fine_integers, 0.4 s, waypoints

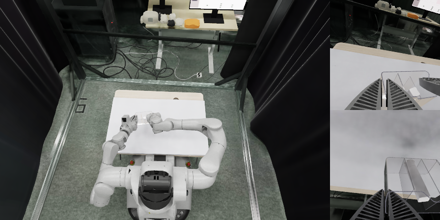R 566 73 118, 65 17 -74, -25 97 0, 6. L 531 194 140, 83 -16 -54, -5 -98 21, 9. Camera -199 -25 1470, 51 0 -86, 3 -100 2
56646,7254,11843,-3017,23879,1193,628,53056,19382,14015,25887,770,13770,935

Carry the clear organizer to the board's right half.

55136,1491,11778,-1974,23999,749,145,52871,13943,14292,25567,-403,13506,500
